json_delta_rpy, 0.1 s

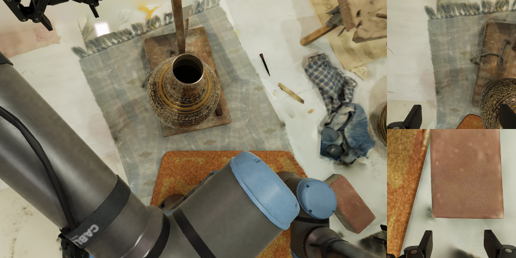R -208 -499 100, 10 35 -93, 40 -87 -29, 61. L 512 349 481, -1 0 -100, 18 -98 0, 88. Camera 196 208 932, 12 -12 -99, -19 -98 10

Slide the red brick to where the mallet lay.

{"right": {"position": {"x": 0.3, "y": -0.4, "z": -11.9}, "rotation": {"roll": -1.9, "pitch": -0.9, "yaw": -0.1}, "grip": 0.69}}
